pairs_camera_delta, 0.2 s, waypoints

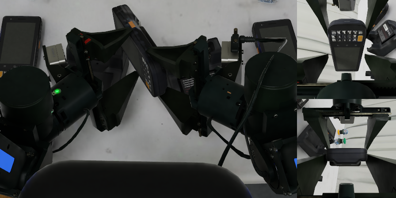R 12 -38 794, -78 -39 49, -10 -69 -72, 68. L -28 -61 819, 69 -57 44, 10 69 72, 83. Camera 849, 0 -50 -87

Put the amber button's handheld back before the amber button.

R: grip=-40 | L: position x=+6 y=-5 z=+5 rotation rx=-0.2 ry=-0.2 rz=-0.1 grip=+1
